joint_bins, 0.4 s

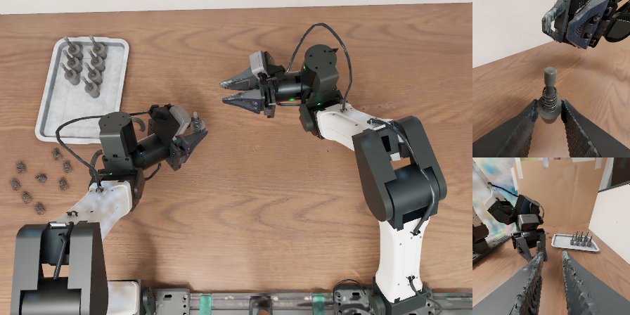R joints 19 125 73 55 -76 1, 403 60 197, -9 100 0, 100 9 2, 31. L joints 1 89 33 25 49 22, 358 130 128, 57 -74 -36, -78 -62 5, 26. Camera 24 24 895, 33 3 -94, -1 -100 -3

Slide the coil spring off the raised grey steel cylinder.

142 136 142 121 140 128 82 135 144 148 130 122 121 42
